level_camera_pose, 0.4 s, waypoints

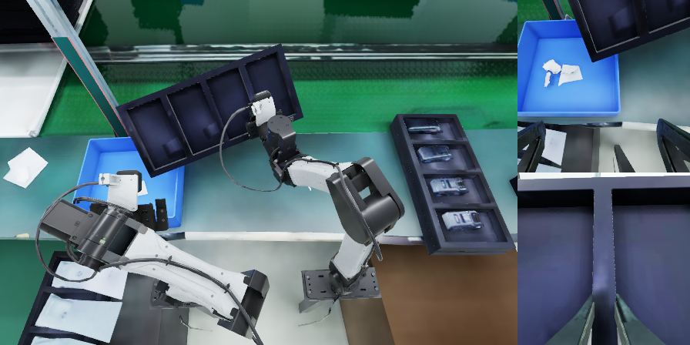R -4 625 591, -35 2 94, 93 -15 35, 16. L -261 602 263, -10 70 71, 99 4 10, 98. Camera 859, 1 86 50, 100 -1 0
R499656398465502594593485535016 L435651316490570571599504510098

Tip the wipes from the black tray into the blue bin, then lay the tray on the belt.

R509661410471518594595496530000
